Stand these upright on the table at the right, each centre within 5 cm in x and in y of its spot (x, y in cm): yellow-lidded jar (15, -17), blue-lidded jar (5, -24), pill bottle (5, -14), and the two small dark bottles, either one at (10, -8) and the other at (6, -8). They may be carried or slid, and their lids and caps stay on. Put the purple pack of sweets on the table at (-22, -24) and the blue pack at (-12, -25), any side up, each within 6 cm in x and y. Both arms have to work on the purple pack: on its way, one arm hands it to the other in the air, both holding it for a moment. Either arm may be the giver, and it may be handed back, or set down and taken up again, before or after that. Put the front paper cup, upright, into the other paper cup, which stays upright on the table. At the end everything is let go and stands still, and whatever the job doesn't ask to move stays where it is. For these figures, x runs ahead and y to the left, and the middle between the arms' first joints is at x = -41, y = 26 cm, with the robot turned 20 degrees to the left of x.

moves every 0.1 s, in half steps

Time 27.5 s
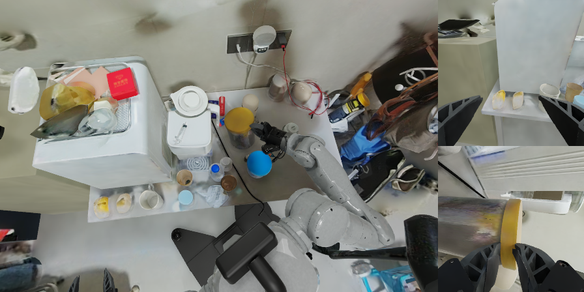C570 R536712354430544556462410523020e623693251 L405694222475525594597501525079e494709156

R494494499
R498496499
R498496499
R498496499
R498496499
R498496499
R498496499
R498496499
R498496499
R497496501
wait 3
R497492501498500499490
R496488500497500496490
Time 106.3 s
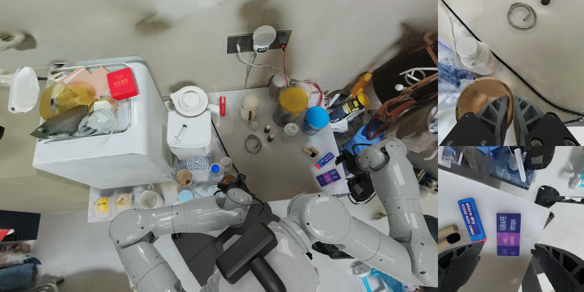C570 R633736309500600500537500407068e630662231 L521738299508588547595508469002e439673251

L504454502
L502472501e502462514
L501490503e501470512
L497500501
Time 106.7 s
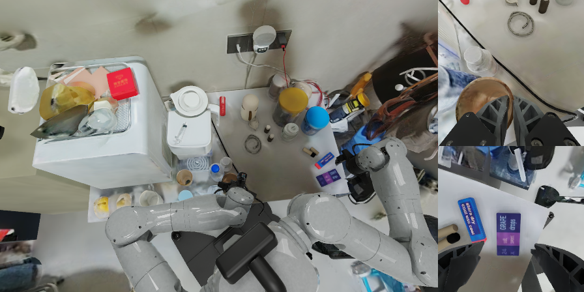C570 R633735309500600500537500407068e630662231 L521734299508588547595508469002e439668253

L498500499
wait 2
L494488486498504499498
L488476471498508499498
L479460458500512500498e464444478
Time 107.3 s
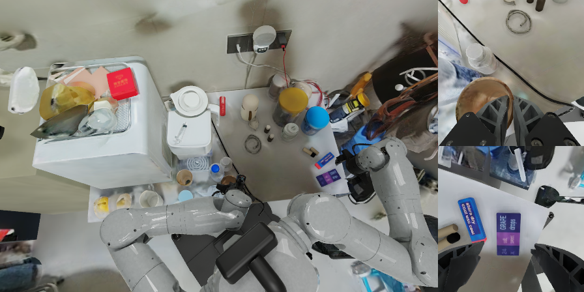C570 R633735309500600500537500407068e630662231 L520731295511588545593507465002e435665250

L471450445500516500498e455430469
L454448457501510503498
L446454469
L435460487502494501498
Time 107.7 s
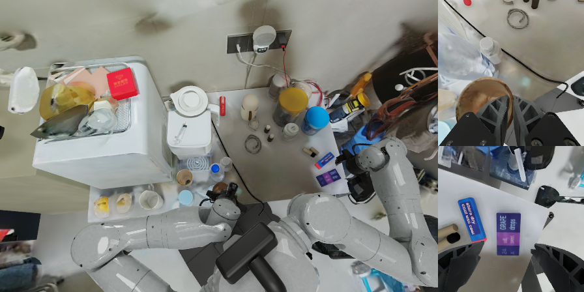C570 R633735309500600500537500407068e630662231 L510722287512589544592507461002e426654241

L425464498503488499498
L426468505503476499498e467462441
L433472504502466501498e483460462
L450480506503468504498
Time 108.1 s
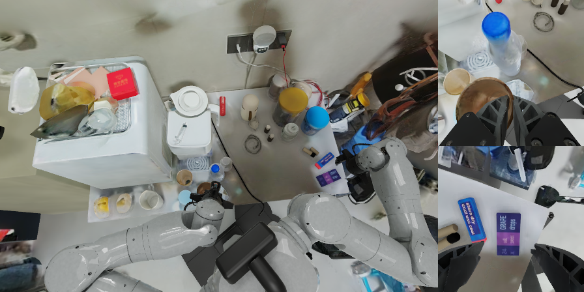C570 R633735309500600500537500407068e630662231 L496716287503588547597508479002e420648231

L466486505502472501498
L486494502500486500498
L496496503e504480502
Le504482502
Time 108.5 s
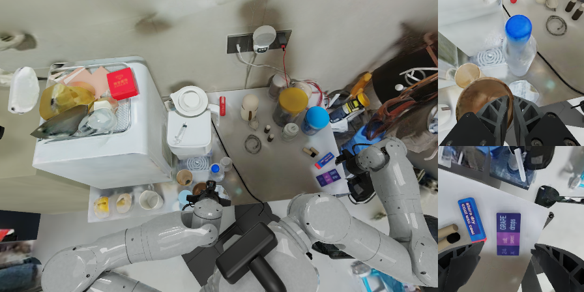C570 R633735309500600500537500407068e630662231 L493714287499588547599508487002e420645231

L496500503
hold
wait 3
L487498513
L473498527
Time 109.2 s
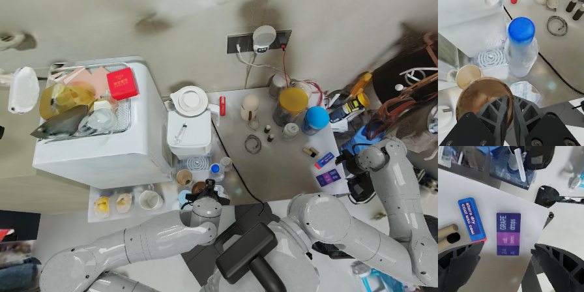C570 R633735309500600500537500407068e630662231 L492714289499588547599508487002e420644229

L451498545
L439498554e488492467
L436502555e489498472
L438506552
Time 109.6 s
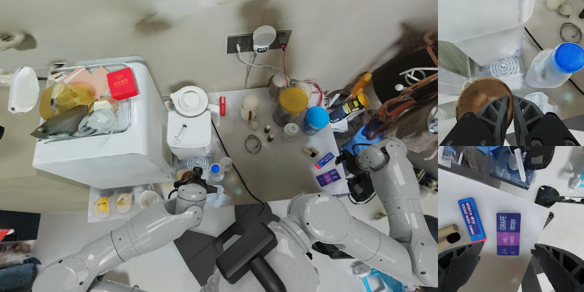C570 R633735309500600500537500407068e630662231 L481714300499588547599508486002e418644224

L446512545
L447516543
L467530526
L481542511
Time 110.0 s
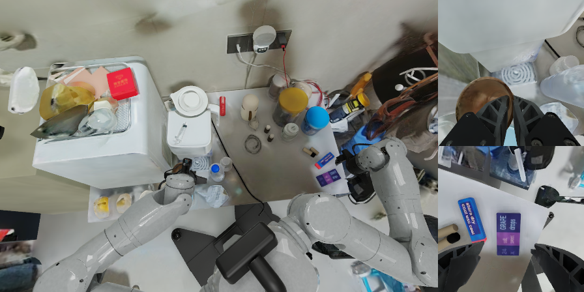C570 R633735309500600500537500407068e630662231 L472718307499588548599509487002e417647223

L496548498
L499550497
L502548496e500540500
L502544496e500540500
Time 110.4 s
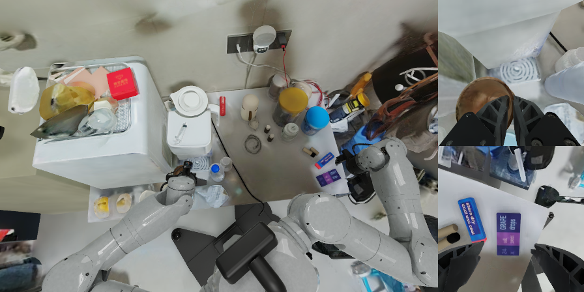C570 R633735309500600500537500407068e630662231 L472728307498588547599509487002e417653223

L502534496
L501526498
L503514499500498500516
L503506499500498500516
